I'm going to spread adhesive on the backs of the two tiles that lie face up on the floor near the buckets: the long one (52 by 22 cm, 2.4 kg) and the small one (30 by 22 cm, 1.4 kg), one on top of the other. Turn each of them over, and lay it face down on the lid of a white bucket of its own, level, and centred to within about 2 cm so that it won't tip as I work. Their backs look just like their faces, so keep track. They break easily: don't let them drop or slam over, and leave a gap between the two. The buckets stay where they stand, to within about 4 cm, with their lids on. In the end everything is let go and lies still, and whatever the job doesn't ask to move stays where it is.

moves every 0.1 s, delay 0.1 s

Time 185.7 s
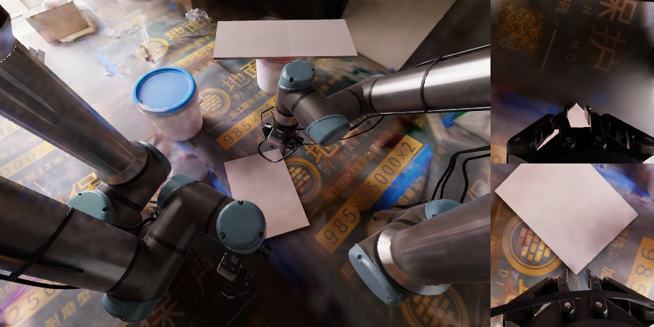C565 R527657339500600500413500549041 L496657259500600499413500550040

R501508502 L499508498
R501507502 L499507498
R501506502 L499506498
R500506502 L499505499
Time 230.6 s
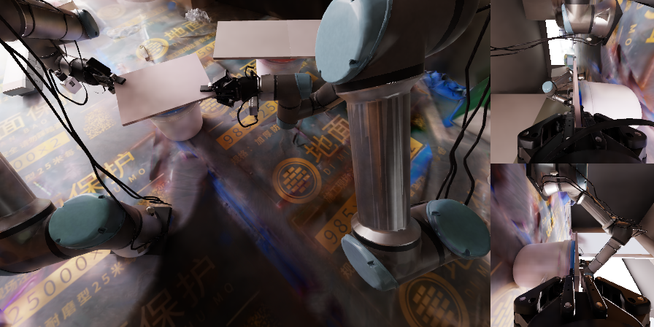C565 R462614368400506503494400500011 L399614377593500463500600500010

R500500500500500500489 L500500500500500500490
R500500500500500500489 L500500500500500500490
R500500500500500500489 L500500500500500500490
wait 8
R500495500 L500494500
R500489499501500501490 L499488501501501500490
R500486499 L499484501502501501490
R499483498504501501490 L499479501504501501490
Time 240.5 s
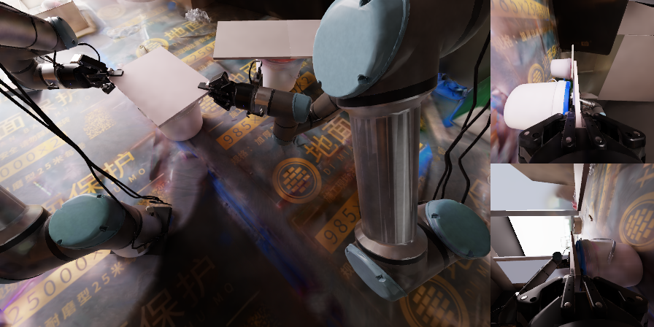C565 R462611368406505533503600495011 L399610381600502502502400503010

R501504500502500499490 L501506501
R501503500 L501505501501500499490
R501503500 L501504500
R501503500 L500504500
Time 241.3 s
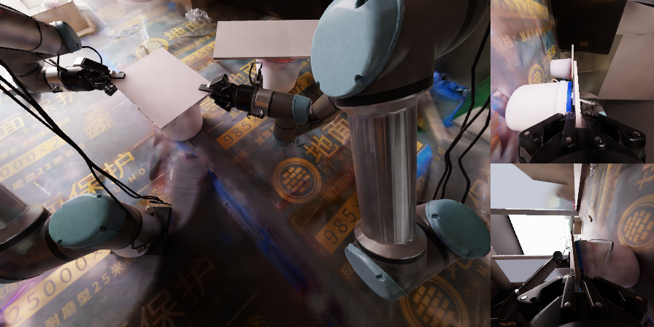C565 R462613368406505533504600497011 L399612381600500502500400501010

R500504500 L500505501
R501504500 L500505500501500500490
R501504500 L500505500
R501503500 L500504500
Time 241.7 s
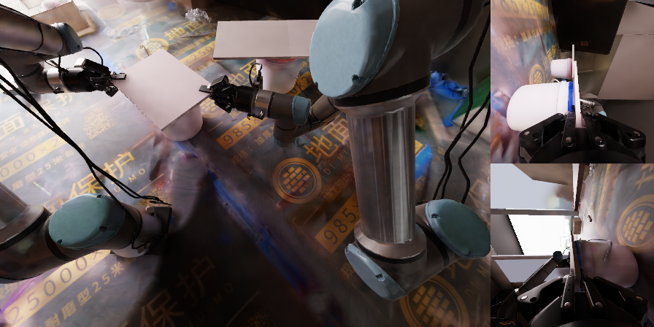C565 R462614368406505533504600497011 L399613381600500502500400501010

L500503500
L500502500
hold
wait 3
R501500500501500499540 L499501501500500500540
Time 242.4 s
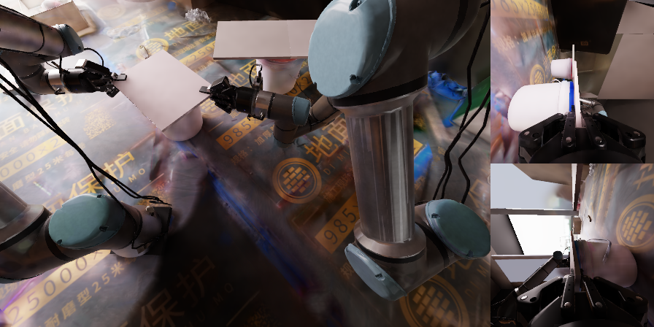C565 R462614368406505533504600497011 L400614381600500502500400500010

R502500500501500499540 L498500501500500500540
R503500500501500499540 L497500500500500500540
R504499500500500500540 L496500500500500500540
R508498497500500500540 L490500500500500500540
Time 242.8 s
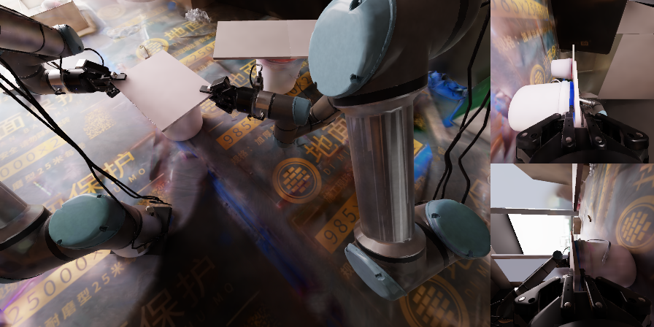C565 R463615368406505533505600498025 L399614381600500502500400500025

R513497495500500500540 L485500500500500500540
R517497494500500500540 L481500500500500500539
R519497494500500500537 L479500499500500500537
R519497494500500500533 L479500499500500500533
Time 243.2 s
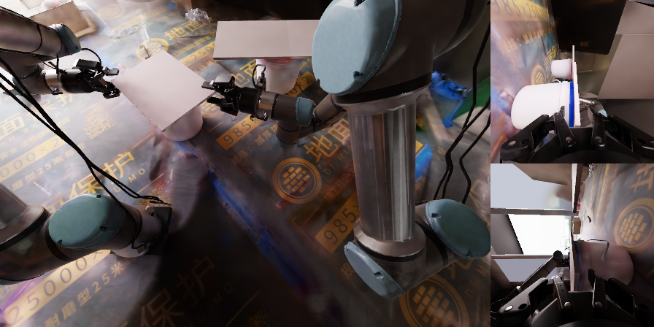C565 R466614367406506533505600498066 L396614381600500502500400500067

R518497494500500500522 L480500499500500500520
R517497494500500500508 L482500499500500500506
R515497494 L483500499
R514498495 L485499499
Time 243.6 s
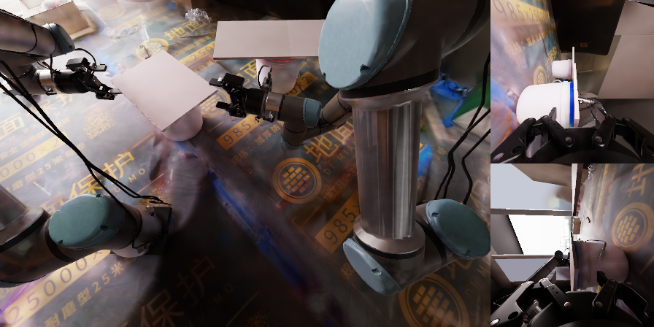C565 R470614366406506533505600498088 L392614381600500502500400500087

R513498496 L486499500
R511498496 L487499500
R510498496 L489500500
R509498497 L490500500
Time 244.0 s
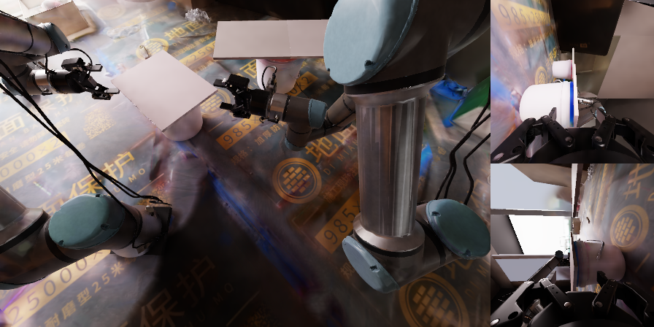C565 R473614364406506533505600498088 L388614381600500502500400500087

R508498497 L491500500
R508498497 L491500499
R507498497 L492500499
R506498498 L493500499
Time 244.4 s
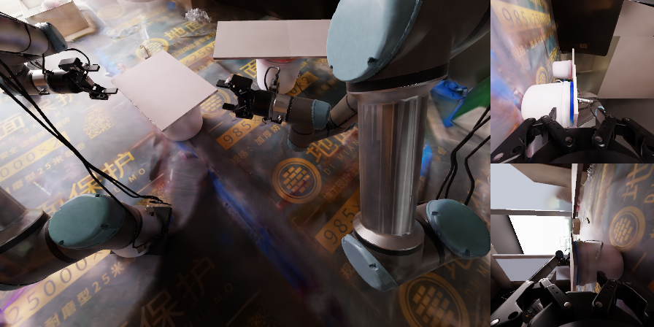C565 R475614364406506533505600498088 L386614381600500502500400500087

R505498498 L493500500
R505498498 L494500500
R505498498 L494500500
R504498498 L495500500
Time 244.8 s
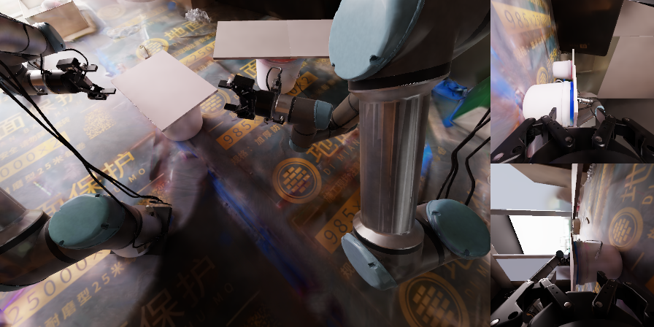C565 R476614363406506533505600498088 L385614381600500502500400500087

R504498498 L495499500
R504498498 L495499500
R504498499 L495499500
R504498499 L495500500
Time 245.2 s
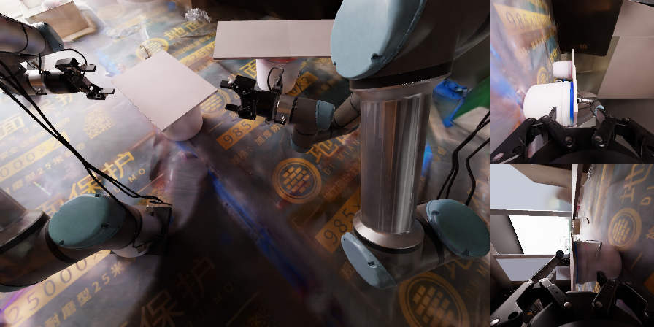C565 R477614363406506533505600498088 L384614381600500502500400500087

R504498499 L495500500
R504498498 L495500500
R504498498 L495500500
R503498498 L496500499
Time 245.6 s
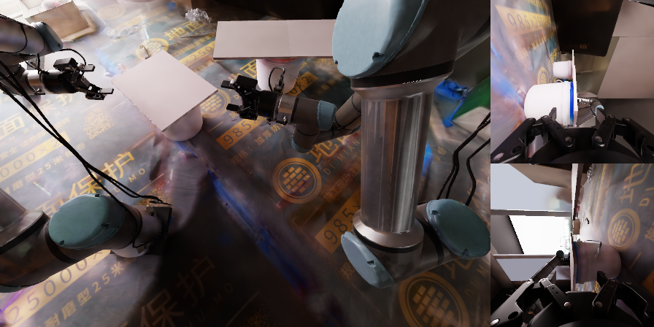C565 R478614363406506533505600498088 L383614381600500502500400500087

R502498499 L497500499
R501498499
hold
hold
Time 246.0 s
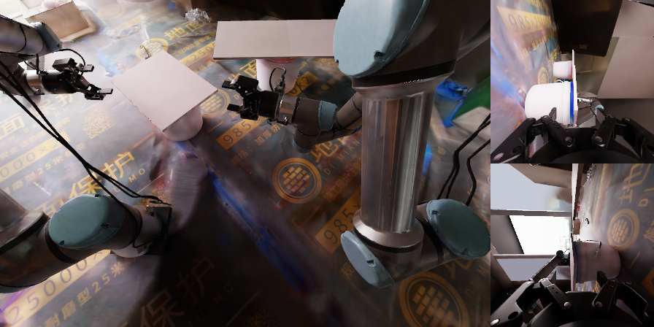C565 R479613362406506533505600498088 L382614381600500502500400500087

hold
hold
hold
hold
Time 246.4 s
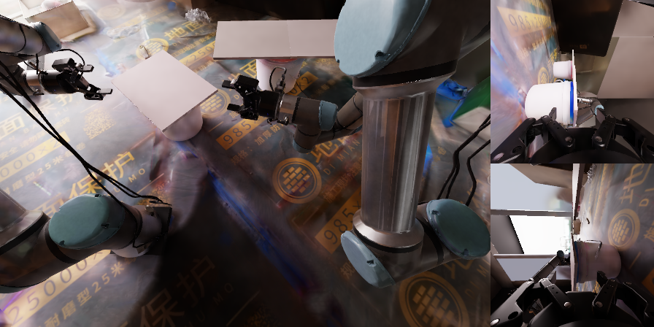C565 R479613362406506533505600498088 L382614381600500502500400500087

hold
hold
hold
hold
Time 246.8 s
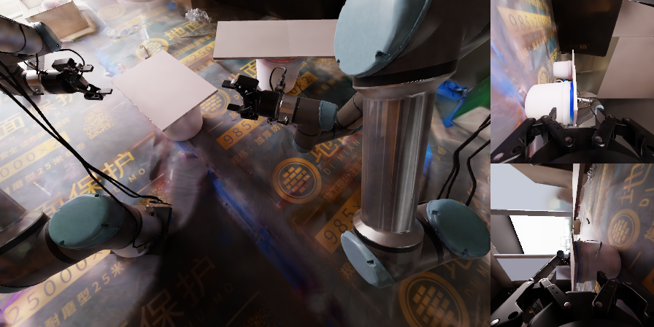C565 R479613362406505533505600498088 L382614381600500502500400500087

hold
hold
hold
hold
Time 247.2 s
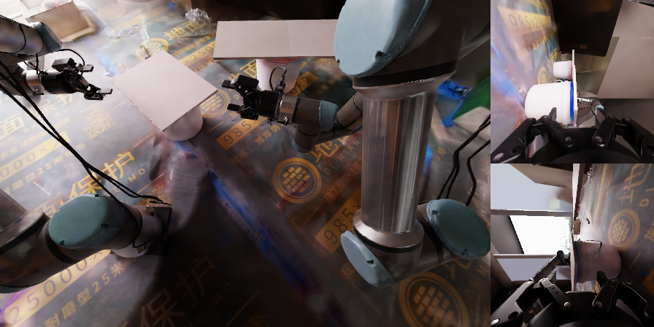C565 R479613362406505533505600498088 L382614381600500502500400500087

done
